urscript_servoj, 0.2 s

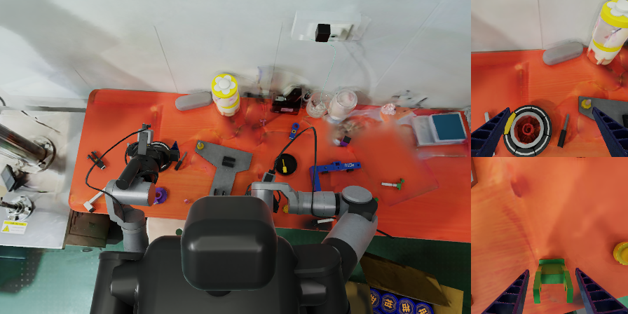R joints -47 -46 72 -124 -35 90 19, 249 -137 35, 23 -9 -97, -36 -93 0, 58. L joints -7 8 7 -138 14 83 92, 435 219 218, 80 -12 -59, -14 -99 1, 103. Camera 41 -34 1244, 31 0 -95, -1 -100 0
servoj([-0.8187, -0.7969, 1.2608, -2.1666, -0.6150, 1.5737, 0.3237]) # right
rq_move(111) # right
servoj([-0.1222, 0.1374, 0.1243, -2.4075, 0.2412, 1.4564, 1.6106]) # left
rq_move(0) # left

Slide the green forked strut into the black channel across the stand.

servoj([-0.8201, -0.7922, 1.2552, -2.1610, -0.6278, 1.5774, 0.3262]) # right
rq_move(216) # right
